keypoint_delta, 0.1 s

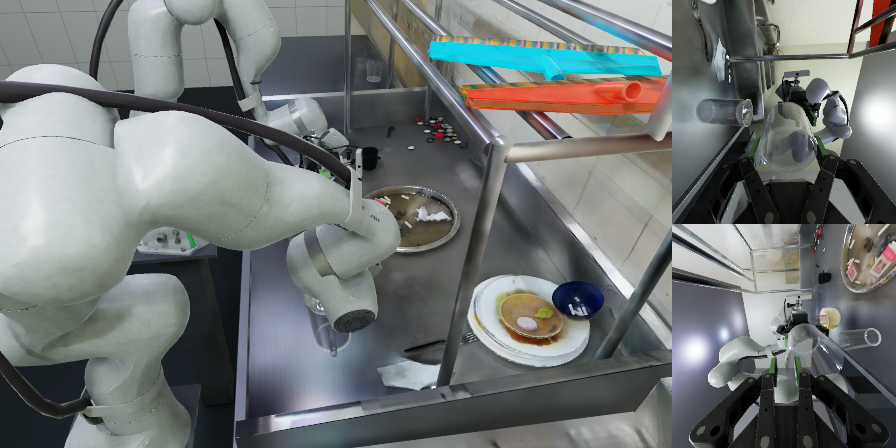R -10 543 799, -12 -1 99, 0 100 1, 30. L -18 587 879, 13 -1 -99, 0 -100 1, 82. Camera 850, 0 61 79, 100 -1 0

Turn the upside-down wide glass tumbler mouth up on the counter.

R500501508500497501500506500 L500500500500540500500460500
